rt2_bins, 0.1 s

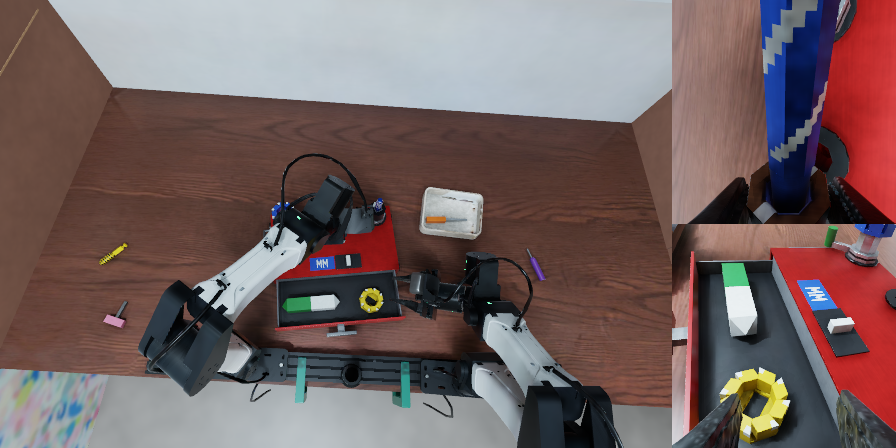R 175 -82 112, 16 92 -35, 98 -12 13, 44. L 334 62 142, 53 -22 -82, -85 -16 -51, 28. Camera -15 52 931, 38 1 -92, 7 -100 1

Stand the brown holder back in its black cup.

0 128 128 128 128 128 128 141 129 129 129 116 125 136 255
